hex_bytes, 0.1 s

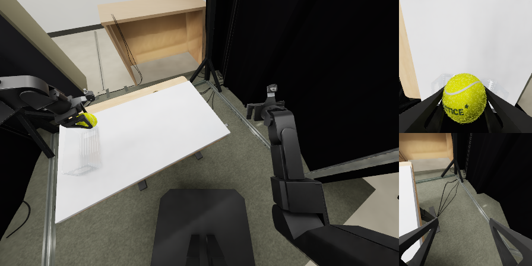R 281 414 383, 6 54 84, 99 -12 1, 99. L -463 402 289, 8 99 8, 57 2 -82, 58. Base. Camera 545, 0 86 50, 100 -1 0

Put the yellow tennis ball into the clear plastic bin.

80080080080080080002177183180B7D37EB846D46800800800
